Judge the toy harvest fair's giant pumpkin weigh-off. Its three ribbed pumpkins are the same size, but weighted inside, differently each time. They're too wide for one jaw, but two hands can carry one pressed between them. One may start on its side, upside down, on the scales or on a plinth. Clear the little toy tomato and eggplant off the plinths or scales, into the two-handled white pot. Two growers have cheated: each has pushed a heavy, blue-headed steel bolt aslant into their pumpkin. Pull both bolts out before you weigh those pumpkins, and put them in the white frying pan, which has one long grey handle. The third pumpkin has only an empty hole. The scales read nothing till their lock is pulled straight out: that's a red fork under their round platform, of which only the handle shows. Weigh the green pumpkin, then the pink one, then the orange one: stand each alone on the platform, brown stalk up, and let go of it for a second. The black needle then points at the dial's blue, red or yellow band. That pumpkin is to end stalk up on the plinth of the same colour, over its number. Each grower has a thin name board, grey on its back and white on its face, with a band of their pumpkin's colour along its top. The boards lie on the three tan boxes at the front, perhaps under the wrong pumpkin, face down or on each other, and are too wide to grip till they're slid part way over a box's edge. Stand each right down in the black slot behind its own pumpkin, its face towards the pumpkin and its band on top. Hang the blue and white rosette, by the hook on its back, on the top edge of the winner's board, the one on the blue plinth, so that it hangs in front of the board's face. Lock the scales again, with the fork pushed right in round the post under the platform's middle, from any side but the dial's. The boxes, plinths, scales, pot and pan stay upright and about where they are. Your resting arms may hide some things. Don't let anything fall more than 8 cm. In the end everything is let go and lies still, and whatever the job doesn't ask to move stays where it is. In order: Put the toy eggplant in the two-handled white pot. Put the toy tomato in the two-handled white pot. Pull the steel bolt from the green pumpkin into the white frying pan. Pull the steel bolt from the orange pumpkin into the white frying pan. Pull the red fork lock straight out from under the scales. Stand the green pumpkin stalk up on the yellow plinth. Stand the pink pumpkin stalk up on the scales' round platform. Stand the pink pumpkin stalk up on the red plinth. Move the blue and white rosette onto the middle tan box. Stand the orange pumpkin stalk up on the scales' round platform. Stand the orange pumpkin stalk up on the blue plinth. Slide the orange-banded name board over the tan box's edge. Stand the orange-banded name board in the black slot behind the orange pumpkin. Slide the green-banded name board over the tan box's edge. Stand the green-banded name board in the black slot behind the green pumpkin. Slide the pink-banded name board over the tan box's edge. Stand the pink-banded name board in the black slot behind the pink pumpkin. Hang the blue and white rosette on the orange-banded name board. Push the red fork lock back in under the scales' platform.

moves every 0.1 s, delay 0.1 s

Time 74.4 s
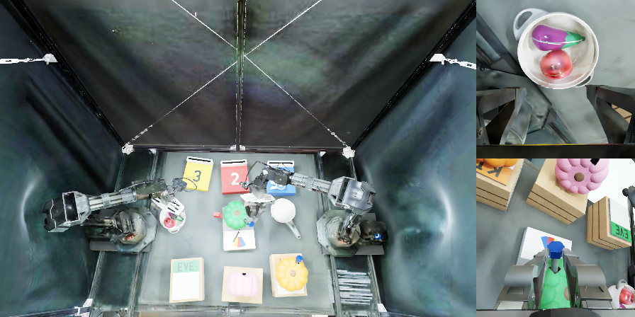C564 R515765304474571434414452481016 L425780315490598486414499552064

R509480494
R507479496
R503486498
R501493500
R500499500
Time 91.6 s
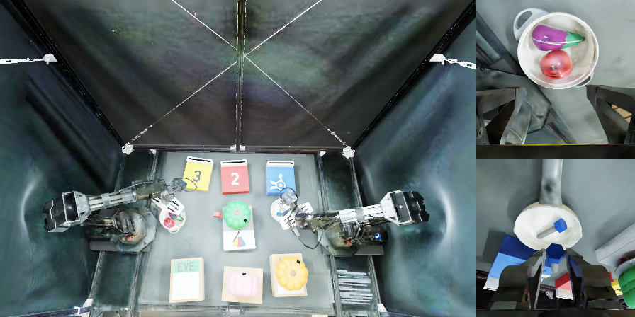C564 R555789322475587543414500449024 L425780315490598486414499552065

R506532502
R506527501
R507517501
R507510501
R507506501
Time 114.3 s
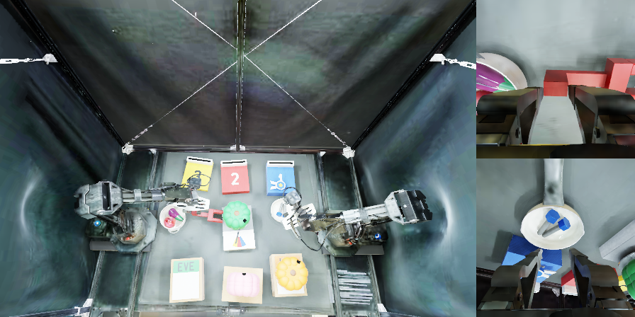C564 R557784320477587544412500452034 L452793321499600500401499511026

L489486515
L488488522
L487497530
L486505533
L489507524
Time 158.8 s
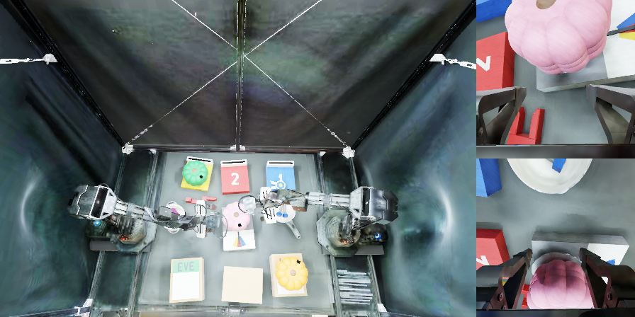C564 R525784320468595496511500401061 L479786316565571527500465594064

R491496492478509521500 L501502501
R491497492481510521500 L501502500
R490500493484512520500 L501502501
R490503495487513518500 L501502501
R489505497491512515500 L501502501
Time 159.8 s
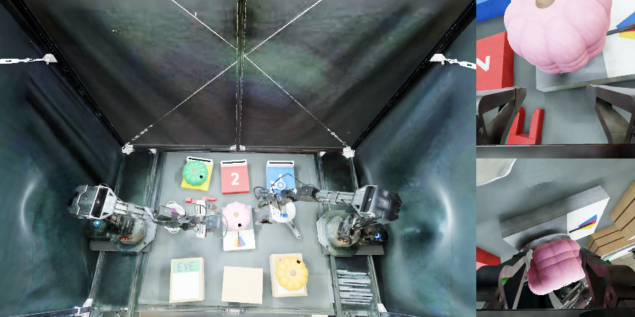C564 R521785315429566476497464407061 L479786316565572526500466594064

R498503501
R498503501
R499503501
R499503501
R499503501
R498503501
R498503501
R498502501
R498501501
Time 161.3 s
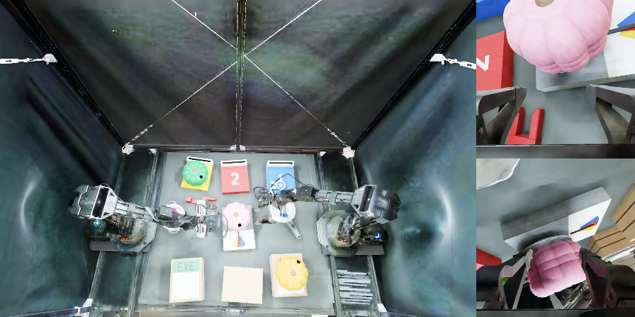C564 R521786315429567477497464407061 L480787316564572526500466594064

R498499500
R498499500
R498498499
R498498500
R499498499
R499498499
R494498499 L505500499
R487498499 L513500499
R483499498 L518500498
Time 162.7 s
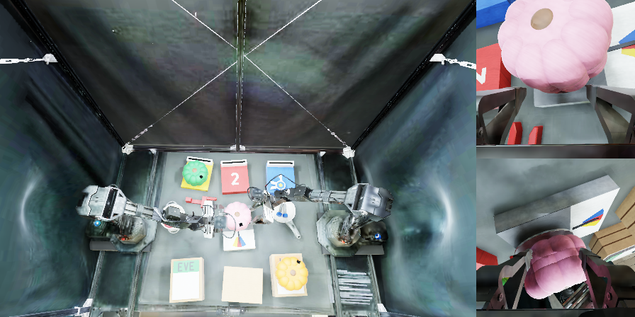C564 R514787315429567477497465406061 L487787315564572526500466594065

R490496499 L509498497
R489494498 L510496497
R489493499 L510494496
R489492499 L509494495
R490490499 L508492494500502498500
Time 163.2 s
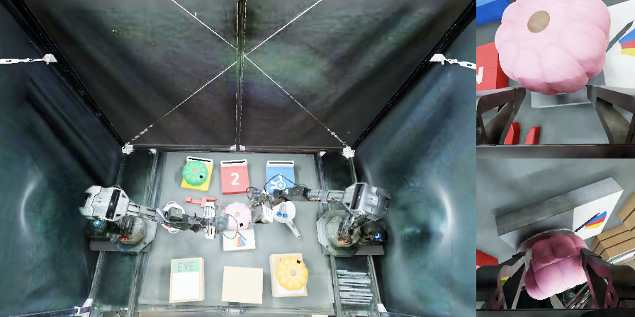C564 R514788316430568477497465406063 L488788315562573527500465594066

R491488499 L507490494500502497500
R492481500 L507482494500501497500
R492474500 L508474494500502497500
R491465500500500503500 L508465494500502497500
R490459500500500504500 L509459494499502497500
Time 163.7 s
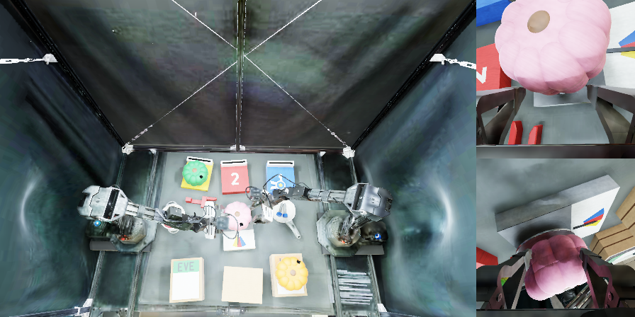C564 R514785316431569476497465406063 L487786315561574528500465594066

R489459500500501504500 L509459494499502496500
R490461500500501504500 L510460493499502495500
R490470500500500504500 L511470494499502495500
R490478500500500504500 L511477493499502494500
R489482500501501505500 L511482494500502494500
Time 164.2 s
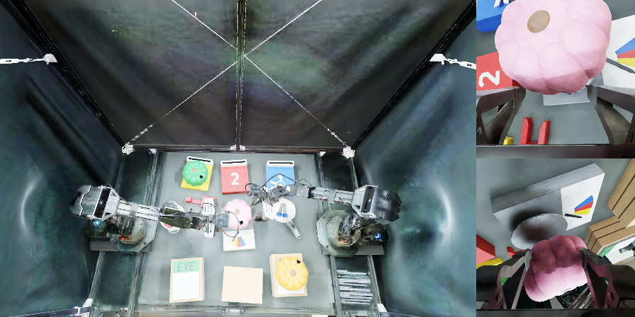C564 R514777315432569475497464407063 L487777315560575528500465594066

R489483500501501505500 L511484495500502495500
R489483500500501505500 L511484494500502495500
R489483499500501504500 L511484494500503495500
R489483500500501505500 L512484494499503494500
R489484500500501505500 L511484494499503494500
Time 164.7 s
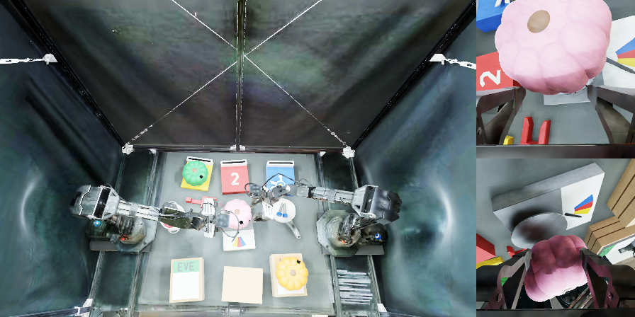C564 R514777315432569475498464407063 L487776315559575528500465594066

R489484499500501505500 L511484494500503494500
R489484500500501505500 L511485494500503494500
R489484500500501504500 L512484494500503494500
R489484500500502504500 L511485494500503494500
R490482511500502504500 L511482508500502494500
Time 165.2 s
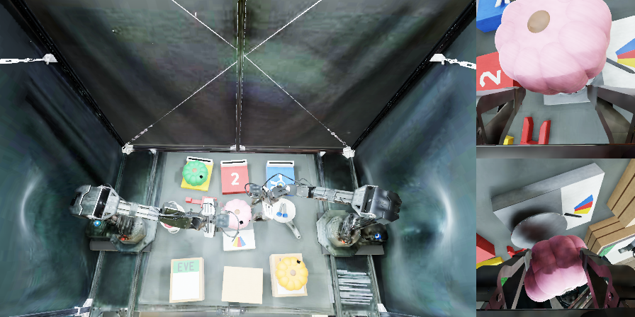C564 R514776315432569475498465407063 L487776315559575528500465594066

R491479521499503504500 L510479522499501494500
R490479533499503505500 L509478535499500494500
R489480537500502505500 L508479540499499494500
R489484524500501504500 L509482527499500494500
R488487521500500503500 L510484526499500494500
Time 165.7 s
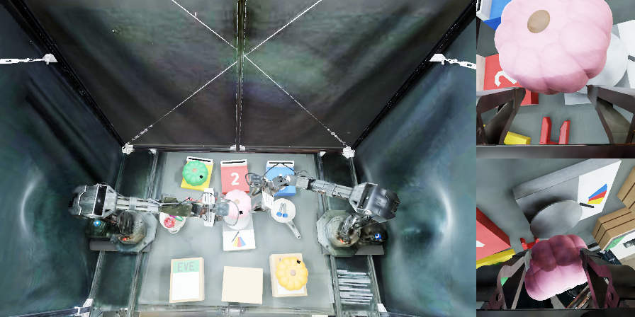C564 R513774327431568477495464407063 L487774326559575528500465594066

R486489522500499503500 L511484528500501494500
R485490527500499503500 L512485534500501493500
R484490526500499504500 L513487534500501493500
R484491523500499504500 L514488532500500493500
R483491521500498504500 L513488531500500493500
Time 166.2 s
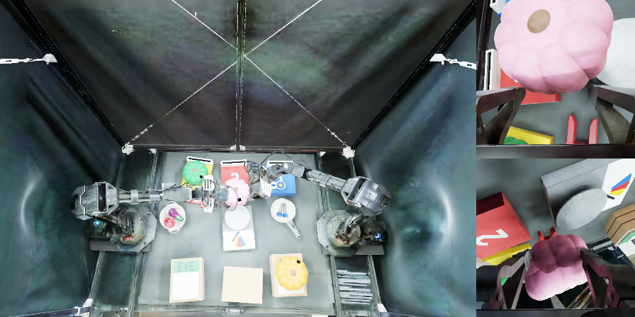C564 R512774340431569478494464407063 L486775340559576528501466594066

R483491520500498504500 L514489530500501492500
R483491518500498504500 L514489530500501492500
R482491517501497504500 L515491528500500492500
R481492517501497504500 L514493527500500493500
R479494516502497505500 L516495525501500492500
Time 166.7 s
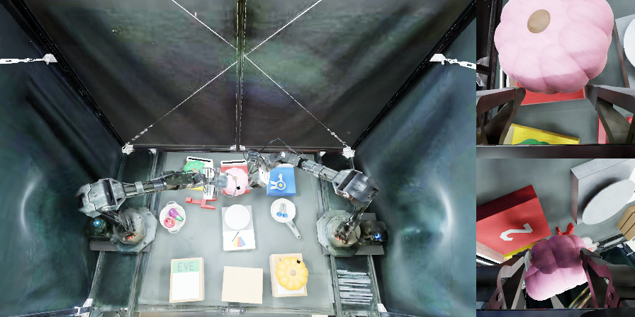C564 R511777354431569478493463407063 L485777354559576526502466594066

R477495516502497505500 L517497523501500492500
R476499510502496505500 L519501516501500492500
R475501506502496506500 L521504510501501492500
R476503498502496506500 L521506500502501493500
R475501491501497506500 L520505493501501494500
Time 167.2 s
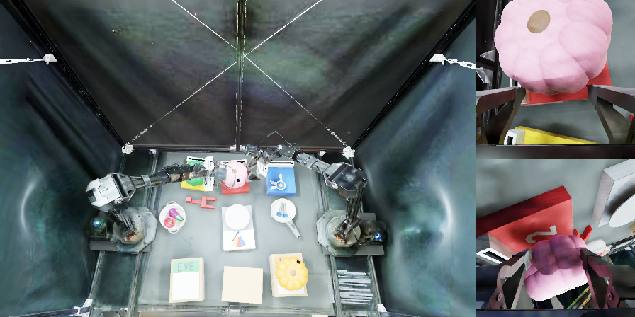C564 R511784365432570478494465407063 L485784365560575526501467594066

R475496486500498506500 L518500489501501494500
R475494484500498506500 L517499487501502494500
R477493483500498506500 L516498485501502495500
R478494481499498505500 L515498483500502495500
R480492481498498505500 L514498482500502496500
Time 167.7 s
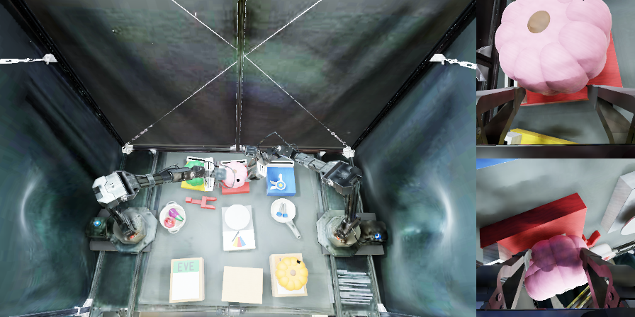C564 R511790367431570479494466406063 L484790366562574527500466594066

R481493481498498504500 L513498482500502496500
R481494481498498504500 L513499481500503497500
R481496480498498504500 L513500482500503498500
R482495481498498504500 L513499481500504498500
R482494481498498503500 L513498482500504498500
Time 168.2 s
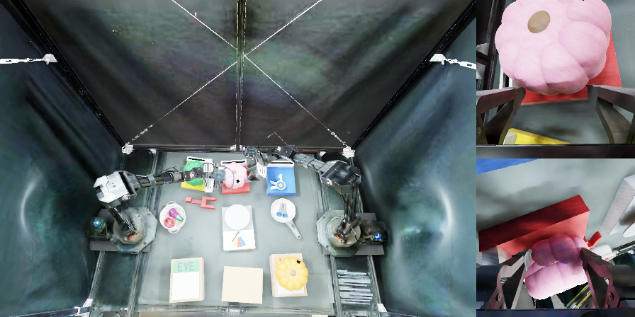C564 R510791367430569479495466406063 L484792366563573527499466594066

R483493480498498503500 L512499482499503498500
R484493480497498503500 L510498482499503499500
R484493480497498503500 L509498482499503499500
R484493480497498503500 L509498482499504499500
R484493481498499502500 L509498482499504499500
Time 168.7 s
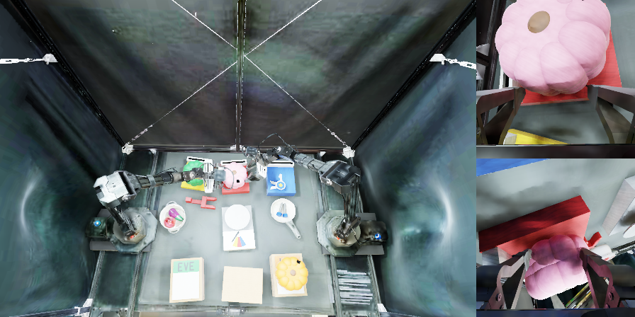C564 R510792367430568479496467406063 L484792366563573528498466594066

R484493481498499502500 L509498483499503499500
R484493480497498502500 L508498483499503499500
R484492481498498502500 L509498483499504499500
R484492481498498502500 L509498482499504499500
R484492481498498502500 L508498483499503499500
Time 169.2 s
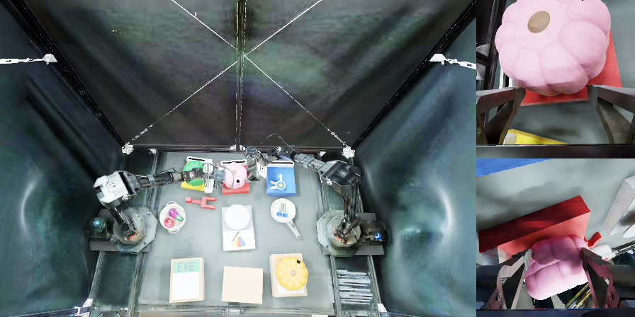C564 R510792367430568479496467406063 L484792366563572528498465594066

R484492481498498502500 L509498483499503499500
R484492481498498502500 L509498483499504499500
R487493482498498502500 L506498484499504499500
R489494484498498502500 L504498486499503499500
R491494487498498502500 L501499489499503499500
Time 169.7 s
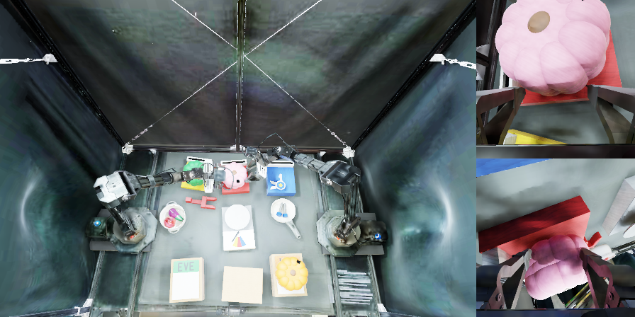C564 R510792367430568479496467406063 L484792366563572528498465594066

R494494489498498502500 L499499491499503499500
R497494492498498502500 L496500494
R501496495 L494500497
R507494498 L488499499
R513493501 L483496501
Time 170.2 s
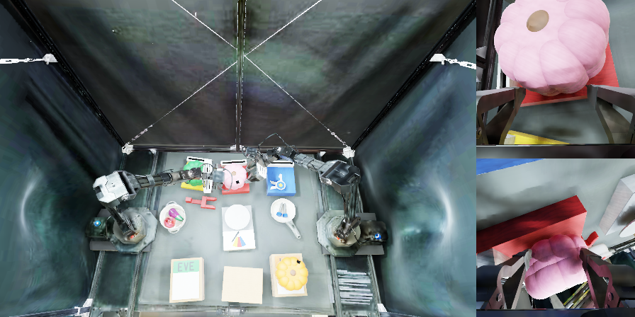C564 R510792365429567477498465406063 L483792365565572525502465594066

R525489502503497496500 L479493503
R534483504506495493500 L477492502
R545478502512489485500 L484494500
R552477500516484479500 L491496499
R556476499520479474500 L495498498
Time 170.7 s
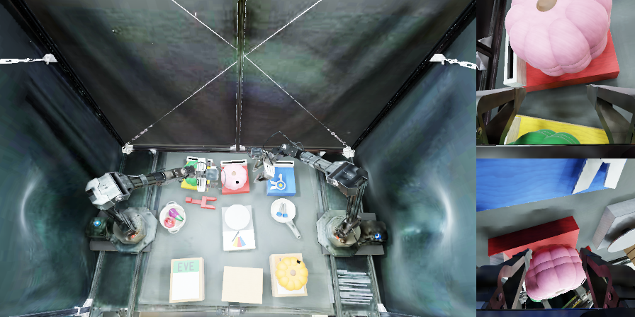C564 R523789365442577475504472404062 L477790366565572525501466594065

R557474501522478472500 L496499498
R553473501523477472500 L497499498
R549474501522478473500 L497499498
R542478502519481477500 L497498499
R536481502516485481500 L497498499
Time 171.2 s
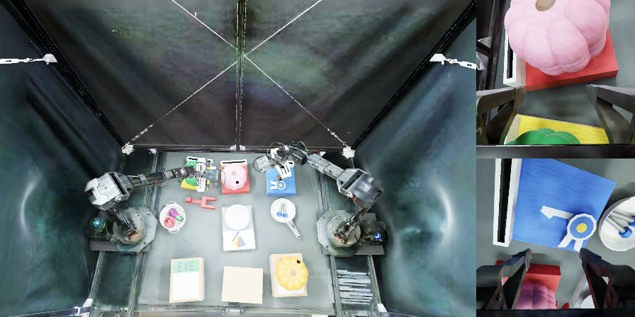C564 R547782364487598489530493405062 L477790366565572525502466594065

R522487501510492489500 L497499499
R511493499505497495500 L497499499
R504496499 L497499498
R502497499 L497499499
R501497498 L497498499
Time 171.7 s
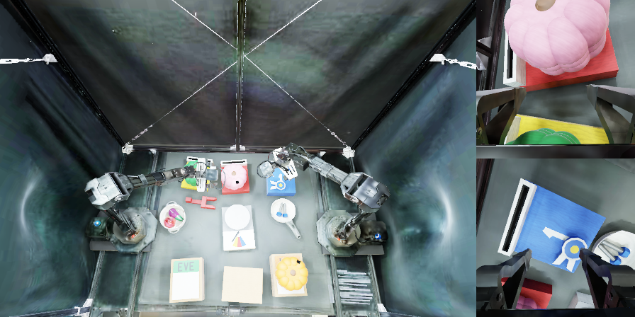C564 R554779365500600498540498408062 L477790366565572525502466594065

R501497498 L497498499
R501497498 L497499498
R501497498 L497499498
R501497498 L497499499
R500497498 L497498499
R501497498 L497498499
R501498498 L497498499
R501497499 L497498499
R501498499 L497498499
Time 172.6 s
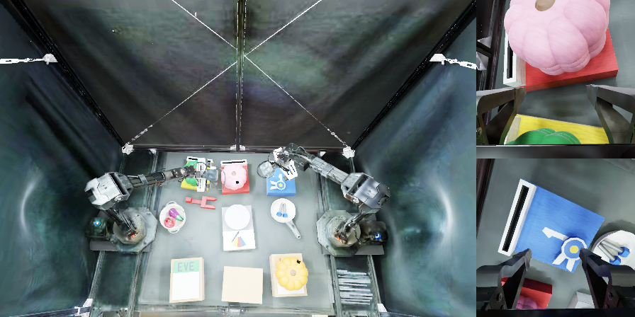C564 R554778364501600499540499408062 L477790366565572525502466594065

R500498499 L497499499
R500498498 L498500499
R500498498 L498500499
R500498499 L498500499
R501498499 L498500499
R501498499 L498500499
R501498499 L498500499
R501498499 L498500499
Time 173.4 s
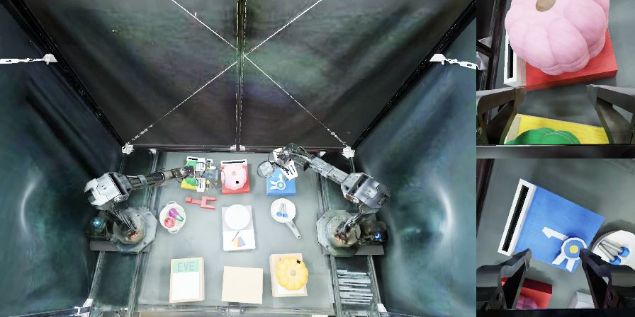C564 R554778364501600499540499408062 L476790366565572525502466594065

R501498499 L498500499
R500498500 L498500499
R501498499 L498500499
R500500490 L498500499
R500502482 L498499500
R499509476 L498500499
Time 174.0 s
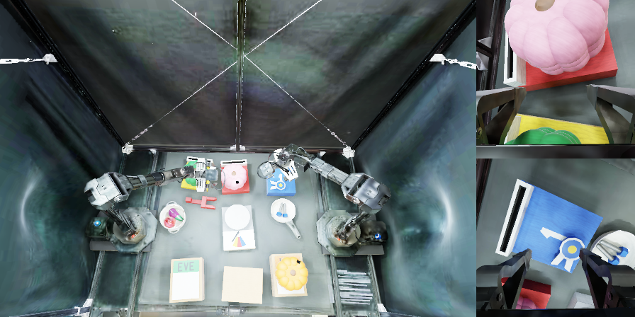C564 R554779363501600498539498408062 L476790366565572525502466594065

R499515475 L498499499
R499520481 L498500499
R499522487 L498500499
R501520493
R502520496 L498499500
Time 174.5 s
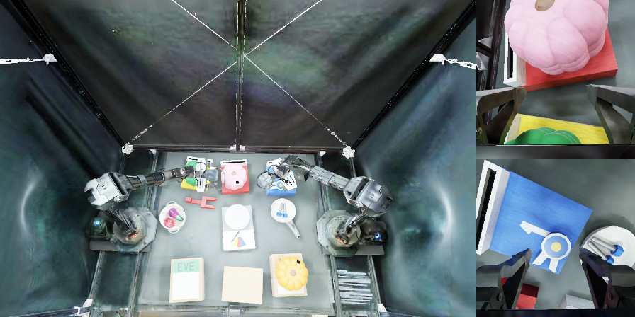C564 R553786355500600499540499408062 L476790366565572525502466594065

R501518498 L498500499
R501517498
R501515498
R501514498
R501509499500501500471
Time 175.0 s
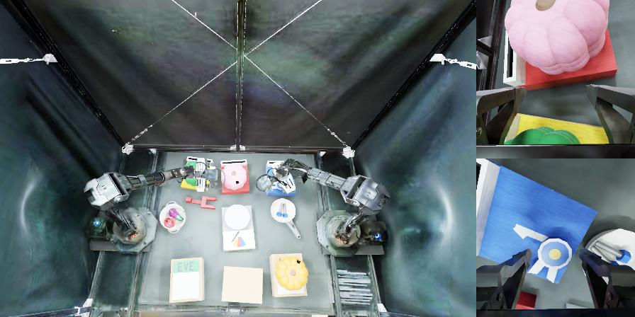C564 R553792354500600499540499408062 L476790366565572525501466594065

R502505499499501499471
R501503499499500499483
R501503499499501499489
R502503498499501499489
R501502499500501500489
R501493499
R502484499
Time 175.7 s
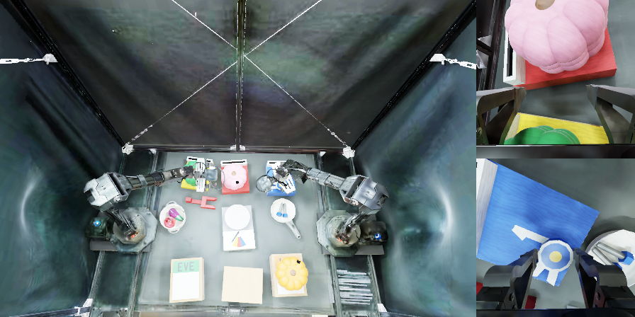C564 R553793354500600499540500408045 L476790365565572525501466594065

R501472499
R498463502
R498462502
R498465502
R498477502
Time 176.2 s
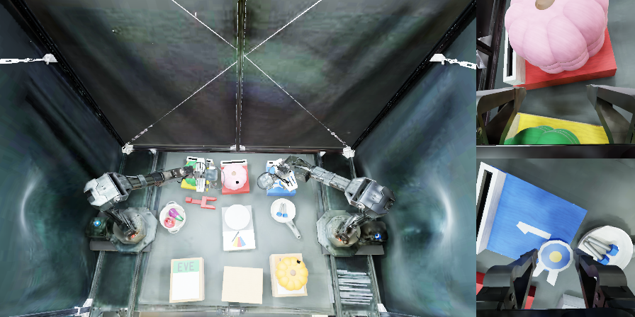C564 R554783354501600498540498408045 L476790365565572525501466594065

R498488502
R498494502
R497495503
R497495503
R497495502
R497495502
R498495502
R498495502
R498495502
R498495502
R498495502
R497495502
